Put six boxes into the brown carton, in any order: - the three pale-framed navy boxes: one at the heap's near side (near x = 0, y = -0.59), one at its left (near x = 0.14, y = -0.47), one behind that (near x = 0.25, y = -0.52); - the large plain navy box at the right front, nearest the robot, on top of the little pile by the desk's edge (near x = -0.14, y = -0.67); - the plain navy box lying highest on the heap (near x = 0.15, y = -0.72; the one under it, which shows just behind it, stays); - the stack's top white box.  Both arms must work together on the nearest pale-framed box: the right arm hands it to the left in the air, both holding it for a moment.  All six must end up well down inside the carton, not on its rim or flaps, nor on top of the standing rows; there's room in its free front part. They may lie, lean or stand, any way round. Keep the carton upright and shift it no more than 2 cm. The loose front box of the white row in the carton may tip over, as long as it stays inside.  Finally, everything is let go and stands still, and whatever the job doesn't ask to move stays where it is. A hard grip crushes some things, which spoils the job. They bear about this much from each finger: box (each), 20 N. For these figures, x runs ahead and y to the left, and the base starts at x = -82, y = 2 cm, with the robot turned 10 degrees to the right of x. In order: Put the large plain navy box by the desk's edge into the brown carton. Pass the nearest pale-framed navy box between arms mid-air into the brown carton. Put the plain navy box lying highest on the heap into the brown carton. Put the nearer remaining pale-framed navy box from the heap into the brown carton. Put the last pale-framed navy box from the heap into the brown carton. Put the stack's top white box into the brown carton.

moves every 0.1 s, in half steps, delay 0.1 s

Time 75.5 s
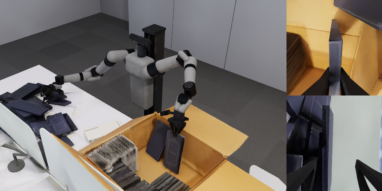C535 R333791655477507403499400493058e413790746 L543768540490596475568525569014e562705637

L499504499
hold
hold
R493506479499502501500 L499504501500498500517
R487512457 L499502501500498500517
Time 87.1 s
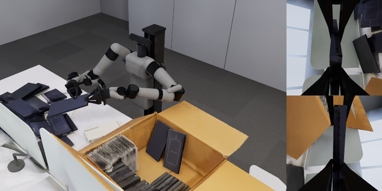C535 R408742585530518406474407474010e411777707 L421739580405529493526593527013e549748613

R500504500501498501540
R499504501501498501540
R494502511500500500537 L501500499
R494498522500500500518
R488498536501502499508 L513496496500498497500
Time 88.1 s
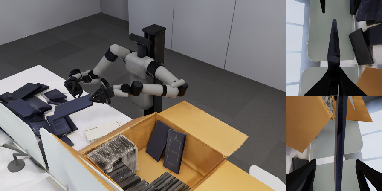C535 R404742593520520404466410474059e410781715 L429736577408537489532590530010e555740616

R463544508507536485500 L564470480500492483500
R474548505509534483500 L564468480500492483500
R474548505509534483500 L564466480500492483500
R477544505507534485500 L564464480499490482500
R479544504507534485500 L564464483498490483500
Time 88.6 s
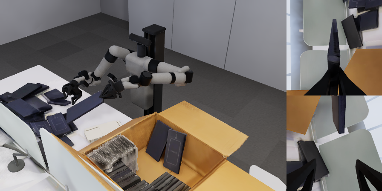C535 R395752594491526404447417483059e412786716 L445729572415550483542583535010e562724624

R482542504507534485500 L563462484499492484500
R482540504506534486500 L565464484500492483500
R482538504506536486500 L565466484500492483500
R482540504507536485500 L563464487500492483500
R480542502507534485500 L563464487502490484500
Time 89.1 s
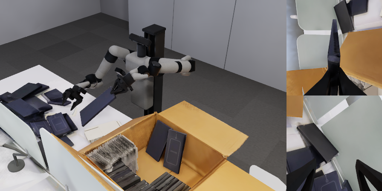C535 R390763596466535413432426497059e416788712 L461720567425562477551576539010e566713633

R479540501507534485500 L564466489502492484500
R482542501507534485500 L565462490499492484500
R483540500507534485500 L564462491499492484500
R483540500507534485500 L562466493502492484500
R483542500507536485500 L564468491502492484500
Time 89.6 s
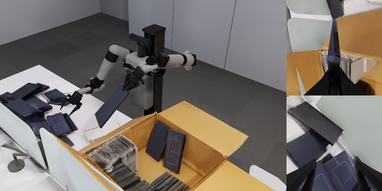C535 R384774597447547429424436515059e421787701 L477712563437573473558567546010e568708638

R486542500506536486500 L565470493502492484500
R489542500507534485500 L565472493500492483500
R486542500506534483500 L568472493500492483500
R482546501506536483500 L569480494500492483500
R483548502506536483500 L571486493500490483500
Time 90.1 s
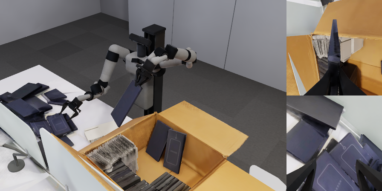C535 R381783597434557451425443534059e430785688 L494704561449581471563558552010e568705641

R486558500506528483500 L571494496500492483500
R484560498505522487500 L574500496500492483500
R480566497503514492500 L569514497500490483500e499470540
R480572494502506493500 L565528499502490482500e498468544
R484548498 L552540503500490483500
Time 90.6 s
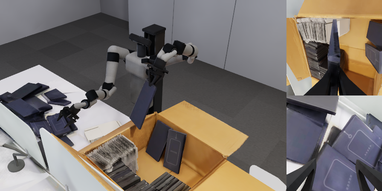C535 R376796596432565467428449547059e441783678 L512704561464588468567548557010e569701647

R494524503 L542554501500490483500
R499506499 L528562503500494483500
R497504500 L523560503500494483500
R496504501 L514562503499492482500
R494506503 L508566503499492484500
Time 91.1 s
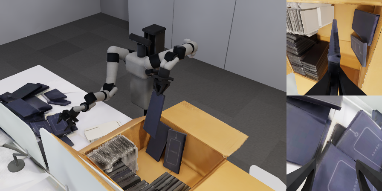C535 R375800596433567468428450548059e443784678 L520719560480593468568537564010e569696654

R494506503 L504570502500492486500
R497506503 L504572502500492486500
R499504501 L499574501500494489500
L499574501502496493500
L494574500
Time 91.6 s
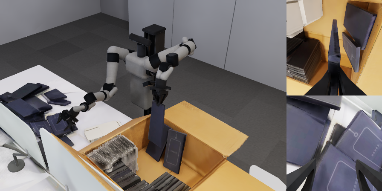C535 R375800596433566468428450548059e443784678 L521736561492594467568529568010e568694657

L494572500
L492572500
L492570500
L494544500
L494540500
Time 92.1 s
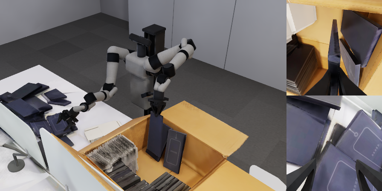C535 R375800596433566468428450548059e443784678 L519754561493595468567528568010e567695655

L492542500
L490542501
L496530501
L494524500
L494522500
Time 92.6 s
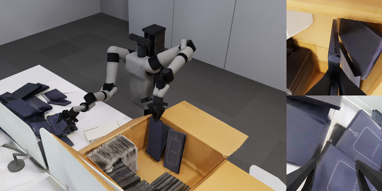C535 R375800596433566468428450548059e443784678 L518761561494594468567528569010e566696654

L494524500
L494524500
L494520500
L496520501
L496520501
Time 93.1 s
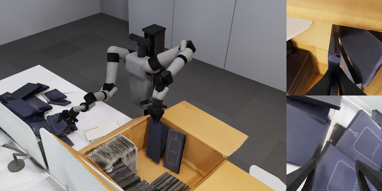C535 R375800596433566468428450548059e443784678 L517765561494594467567528569010e566696652

L494516500
L494510500
L497506500
L497504500
L497504500
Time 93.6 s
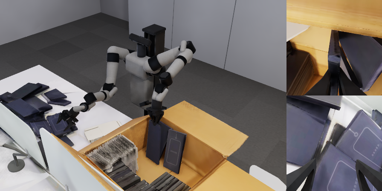C535 R375800596433566468428450548059e443784678 L517767561494594468567528569010e566697652

hold
hold
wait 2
R492524497 L500502500499498499521
R483548494 L500502500499498499521
R489554497 L500498503500500500513
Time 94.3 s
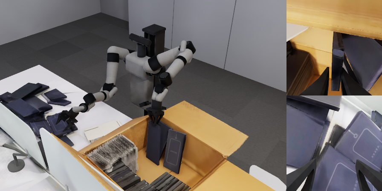C535 R373802596432566468428449548059e443784678 L517768561494594467567528569023e566697652

R500544497 L503494503
R503518494 L501476507
R503508497 L503462514
R498504507 L498446518500502503500
R495504515 L492438521500504506500
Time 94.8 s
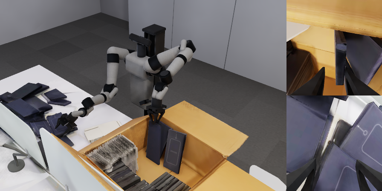C535 R371809596432566468428449548059e444786678 L517764563494594467567528569029e566696654

R490502527 L478434518500506511500
R491508534 L469432513497508517500
R488508537 L460438513497512520500
R488508537 L454440513498514521500
R488506534 L453440512498514524500
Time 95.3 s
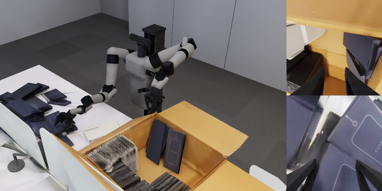C535 R367809602432566468429449549059e441790683 L510749566479592467568538563029e569695659

R491506531 L454440513498514524500
R497502520 L454442513497512523500
R503496509 L453440512497514523500
R511478500503496503500 L452440513498514524500
R516460502503494506500 L453440512498514524500
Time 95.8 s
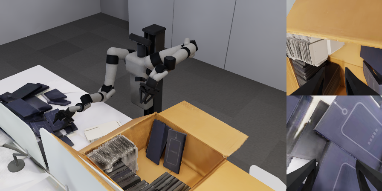C535 R365809608432566469429449548059e437793689 L499734568458585468565553555029e571697658

R514456526508486517500 L469464511498510513500
R510466551512480524500 L489486505
R498488574518480527500
R490500585521482527500
R492500582519480529500
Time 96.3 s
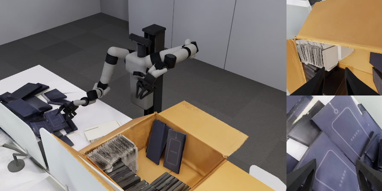C535 R368800617426557463433434533059e426795704 L494728569450581470563558551029e571698657

R492502579519480529500
R494508578521478527500
R497510575519476526500
R495512576519478526500e492502616
R495516576519478526500e502500615
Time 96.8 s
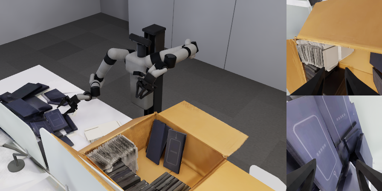C535 R366798635421543456448415510059e416794731 L494728570449581470563559551029e571698657

R500522547512486513500
R496516542511490514500
R501510538510486516500
R496512548512486516500
R501518530508492506500
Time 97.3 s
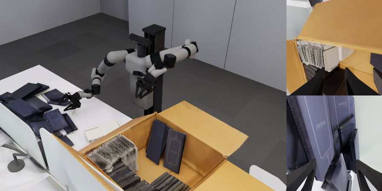C535 R364800647421535450462407494059e417792750 L494728570449581470563559551029e571698657

R504516521506494506500
R504510518504492507500
R502512520505492509500
R502514517506494506500
R505512514504494504500
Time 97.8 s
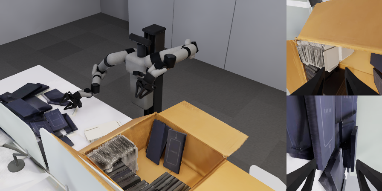C535 R364803653421532448470405487059e418790759 L493728570449581470563559551029e571698657

R503508514503494506500e494480523
R503510514504494504500e494478523
R503508514504494504500
R506504506
R507508502
